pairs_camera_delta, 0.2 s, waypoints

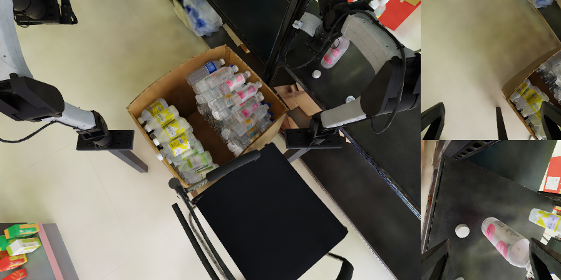R 393 -361 828, 23 -15 96, 52 -82 -25, 80. L -456 -358 674, -4 -17 98, 100 -2 3, 98. Camera 829, 0 -33 -94

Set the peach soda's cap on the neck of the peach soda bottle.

R: position x=+13 y=+10 z=+26 rotation rx=-8.6 ry=+2.4 rz=-11.0 grip=-3
